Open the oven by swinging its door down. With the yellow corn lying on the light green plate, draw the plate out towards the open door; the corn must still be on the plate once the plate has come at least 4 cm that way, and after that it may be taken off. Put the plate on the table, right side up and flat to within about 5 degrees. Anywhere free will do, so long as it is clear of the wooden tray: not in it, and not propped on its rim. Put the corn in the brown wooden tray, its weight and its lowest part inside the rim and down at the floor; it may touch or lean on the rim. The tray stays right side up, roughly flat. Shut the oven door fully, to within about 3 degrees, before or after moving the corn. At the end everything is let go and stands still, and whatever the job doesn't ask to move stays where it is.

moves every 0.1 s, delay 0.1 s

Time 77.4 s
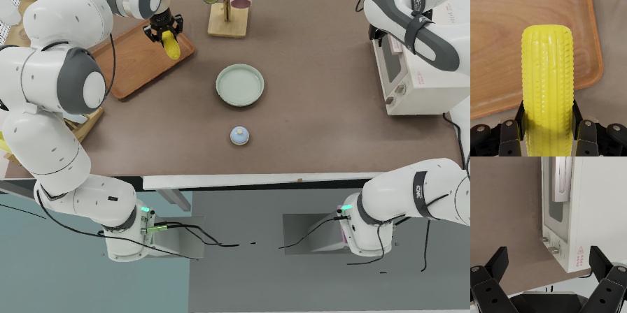C570 R615682405534594500594466500087e616611288 L433726446502600502592498538047e407621334

L460527535
L466534532
L474537527
L480538526
L487532521
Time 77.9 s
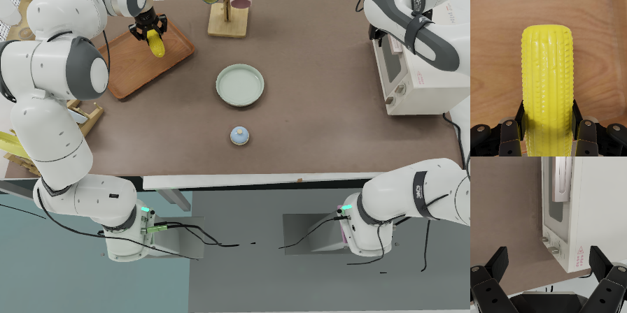C570 R615682405534594500594466500087e616611288 L417736454501600500593499538047e405627343

L492526518
L496517514
L499511512
L500505510
L500502509
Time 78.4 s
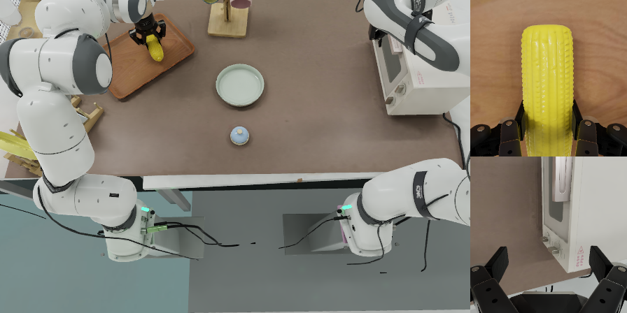C570 R615682405534594500594466500087e616611288 L414744457501600499593500537047e404631348

L500501509
L500501509
L500502509501500501533
L500502508500500501533
L501503506500500501533
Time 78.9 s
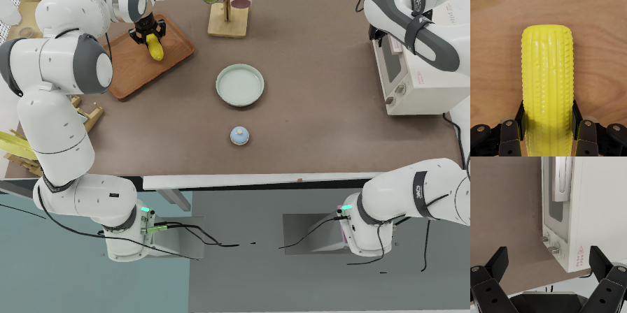C570 R615682405534594500594466500087e617611288 L414744458501600500593499538051e404632348

L501502503500500501525
L501502500500500501513
hold
L500499498
L500499498
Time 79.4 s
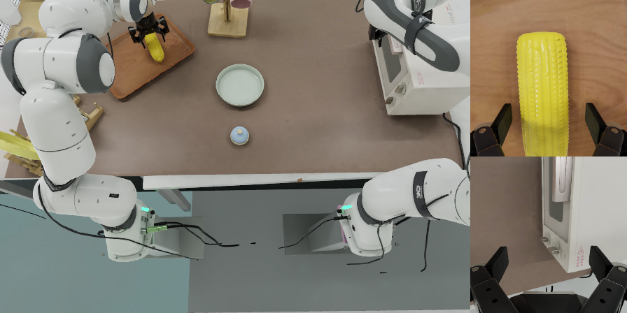C570 R615682405534594500594466500087e617611288 L414745460500600500593500537079e405633350

L499499498
L499499498
L499499498
L499499498
L500499498
L500493498
L500487498
L500471497
L500457496
L500441490499500500508
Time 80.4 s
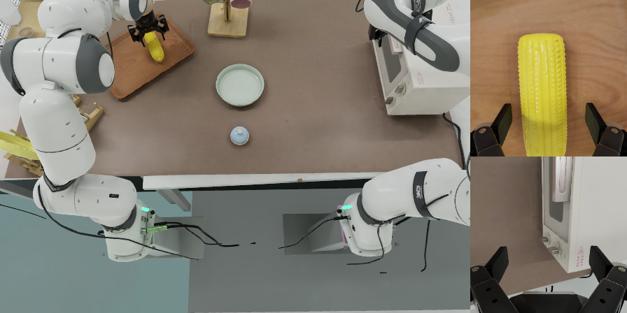C570 R615682405534594500594466500087e617611288 L414742460500600501593500537079e405632348

L501432485499500500508
L501428479499500500507
L502429475
L502444477
L502458481
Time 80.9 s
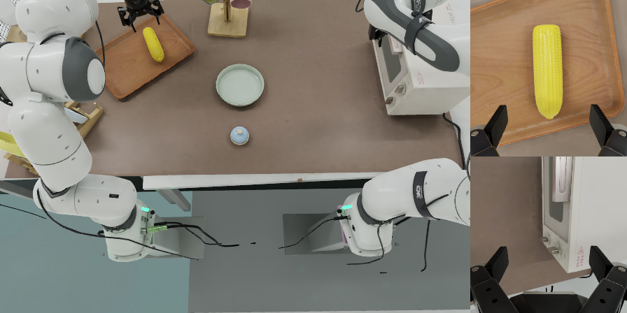C570 R615682405534594500594466500087e617611288 L415718456500600501593500537087e404625339

L502478487
L501493491
L501501494
L501503495
L501503495
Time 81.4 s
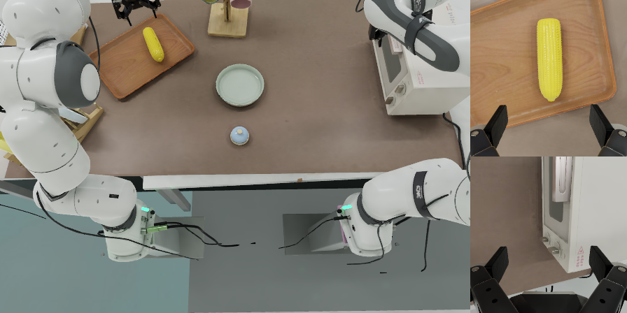C570 R615682405534594500594466500087e617611288 L415709453500600501593500537087e404622334

L501503495
L501503496
L501502497
hold
hold
hold
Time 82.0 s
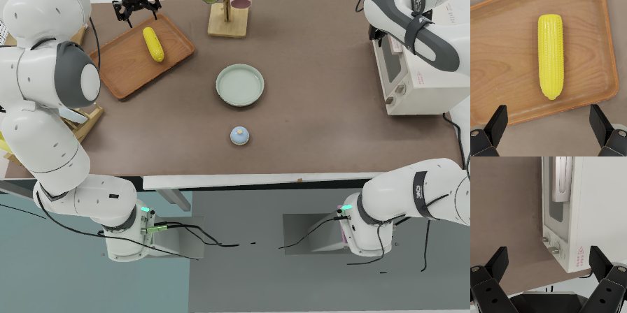C570 R615682405534594500594466500087e617611288 L415710452500600500593500537087e404622334

hold
hold
hold
hold
hold
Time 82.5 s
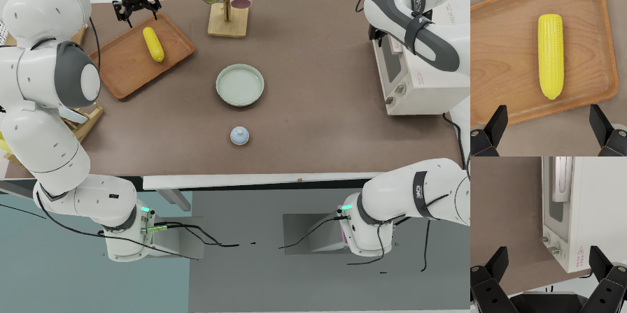C570 R615682405534594500594466500087e617611288 L415710452500600500593500537087e404622334

hold
hold
hold
hold
hold
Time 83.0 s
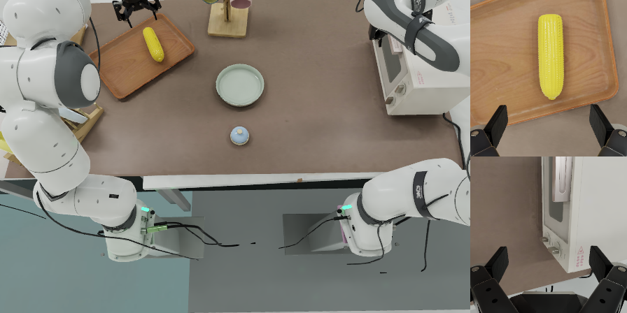C570 R615682405534594500594466500087e616611288 L415710452500600500593500537087e404622334

done
